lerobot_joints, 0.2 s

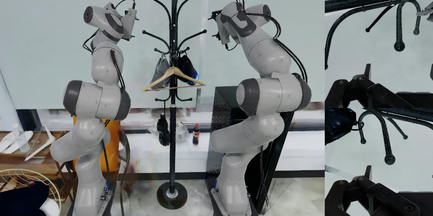R joints 2 -42 -3 -122 48 141 24, 486 -290 1553, 84 48 -26, 10 32 94, 88. L joints 36 -48 -33 -116 -76 133 -28, 499 132 1554, 83 -48 -27, -13 30 -94, 88. Camera -749 -8 1703, 88 0 -47, -1 -100 -1
{"right_j1.pos": 2.1, "right_j2.pos": -41.9, "right_j3.pos": -3.2, "right_j4.pos": -122.4, "right_j5.pos": 48.2, "right_j6.pos": 140.8, "right_j7.pos": 23.5, "right_grip.pos": 100, "left_j1.pos": 36.4, "left_j2.pos": -47.7, "left_j3.pos": -32.6, "left_j4.pos": -116.0, "left_j5.pos": -76.1, "left_j6.pos": 133.4, "left_j7.pos": -28.0, "left_grip.pos": 100}

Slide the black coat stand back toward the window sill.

{"right_j1.pos": 1.3, "right_j2.pos": -40.9, "right_j3.pos": -3.6, "right_j4.pos": -121.4, "right_j5.pos": 47.1, "right_j6.pos": 138.2, "right_j7.pos": 26.1, "right_grip.pos": 100, "left_j1.pos": 35.9, "left_j2.pos": -49.2, "left_j3.pos": -31.8, "left_j4.pos": -117.4, "left_j5.pos": -75.2, "left_j6.pos": 131.7, "left_j7.pos": -29.5, "left_grip.pos": 100}
